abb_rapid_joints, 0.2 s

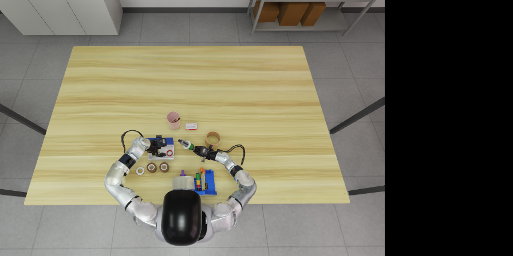R joints -51 -48 81 26 53 -24 27, 336 -46 78, 41 83 -39, -91 36 -19, 20. L joints -74 64 -72 9 -46 36 -55, 319 120 127, 12 -50 -86, 95 30 -5, 55. Camera 14 -26 1101, 40 0 -92, 0 -100 0
T_ROB_R: MoveAbsJ [-50.9,-48.4,81.1,26.3,53.5,-24.0,26.6], vmax, fine, tool0;
T_ROB_R: g_MoveTo 19.7;
T_ROB_L: MoveAbsJ [-74.4,63.8,-72.1,8.7,-45.8,36.2,-54.8], vmax, fine, tool0;
T_ROB_L: g_MoveTo 54.9;

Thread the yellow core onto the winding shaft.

T_ROB_R: g_MoveTo 0.0;
T_ROB_L: MoveAbsJ [-78.8,61.4,-77.9,8.1,-37.7,40.7,-56.1], vmax, fine, tool0;
T_ROB_L: g_MoveTo 48.7;
